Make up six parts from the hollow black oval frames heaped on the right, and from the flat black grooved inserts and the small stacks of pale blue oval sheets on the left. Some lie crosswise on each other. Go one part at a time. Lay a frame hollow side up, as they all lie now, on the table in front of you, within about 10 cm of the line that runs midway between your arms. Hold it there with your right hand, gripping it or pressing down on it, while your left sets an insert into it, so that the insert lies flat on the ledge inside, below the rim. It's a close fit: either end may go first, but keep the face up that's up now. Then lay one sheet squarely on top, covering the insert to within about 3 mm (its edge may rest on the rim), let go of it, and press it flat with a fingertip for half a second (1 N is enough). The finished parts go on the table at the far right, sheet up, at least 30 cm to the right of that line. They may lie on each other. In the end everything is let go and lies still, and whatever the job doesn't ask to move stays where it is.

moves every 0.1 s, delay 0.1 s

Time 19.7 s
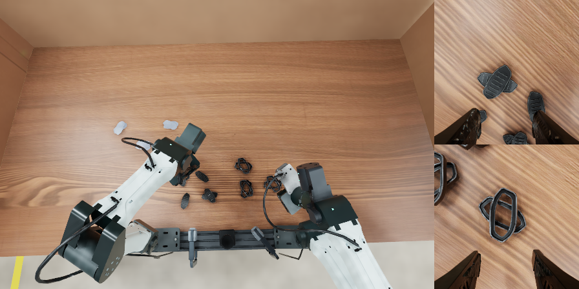C571 R543715280473593527578504562046 L462708295494600503576502565038

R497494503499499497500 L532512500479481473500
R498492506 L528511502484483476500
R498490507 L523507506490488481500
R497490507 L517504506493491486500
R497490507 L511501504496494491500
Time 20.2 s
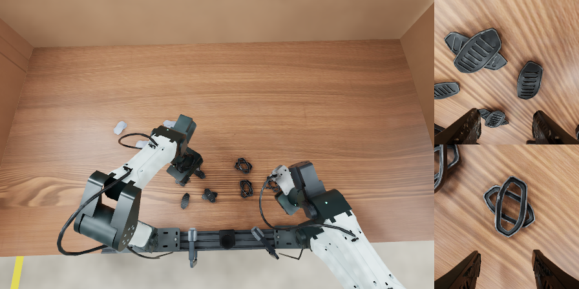C571 R543717278477595521576504565046 L470715293522596480560503580038

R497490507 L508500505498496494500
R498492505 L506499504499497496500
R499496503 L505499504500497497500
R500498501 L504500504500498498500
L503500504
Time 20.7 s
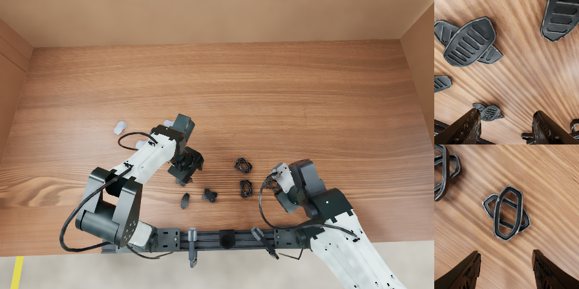C571 R542714280477594523577503564046 L471715293528594479558501581038

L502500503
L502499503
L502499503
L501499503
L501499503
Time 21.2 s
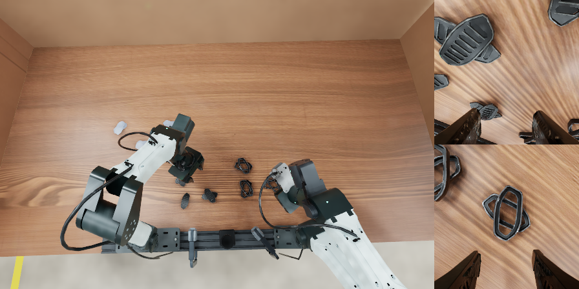C571 R542714280477594523577503564046 L472715293529593478557502582038

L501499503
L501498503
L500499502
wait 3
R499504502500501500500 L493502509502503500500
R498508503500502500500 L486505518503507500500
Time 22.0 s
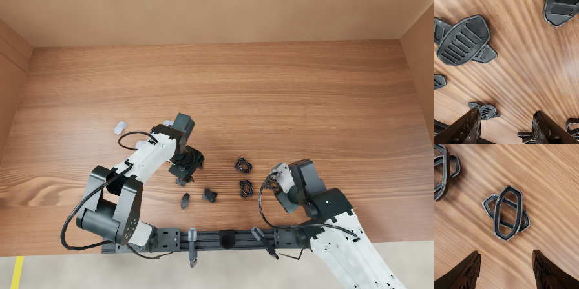C571 R542714280477594523577503564046 L472715294529593479556501583038

R497513504500504500500 L476509531503508500500
R498519502499505499500 L470512537502508500500
R500521497497505499500 L470511535502507501500
R502521494496504498500 L473510529501507502500
R502516494497503499500 L480507519500506502500
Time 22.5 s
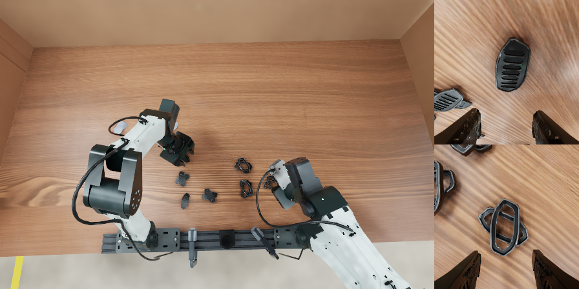C571 R541716283477594526579503561046 L463719309531593481557498582038

R502513493497502499500 L485506512500505502500
R502512493497501499500 L491503503499504502500
R502511493497501499500 L494502499499504502500
R502511493 L496501497499503502500
R502511493 L496502496499503502500
